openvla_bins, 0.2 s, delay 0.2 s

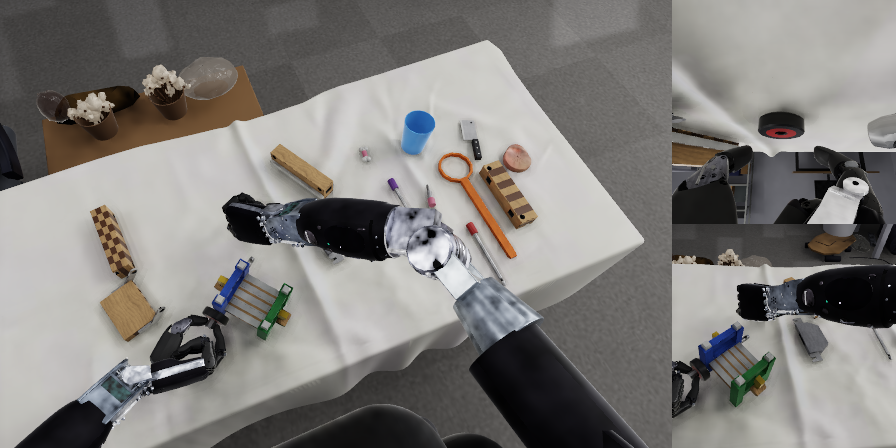R -159 -22 828, -29 -36 89, -93 32 -17, 54, tips 28 3 146, 17 78 143, 2 26 75, -14 30 76, -32 34 79. L -210 168 727, 36 -62 69, 86 50 0, 13, tips -15 30 138, -5 67 135, 6 33 70, 22 35 69, 39 39 69. Camera 764, 1 -45 -89

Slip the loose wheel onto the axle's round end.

127 128 132 128 128 128 156 128 128 128 128 128 128 128 128 128 128 128 128 128 128 128 128 128 128 128 128 128 0 128 128 128 128 128 128 128 128 128 128 128 128 128 128 128
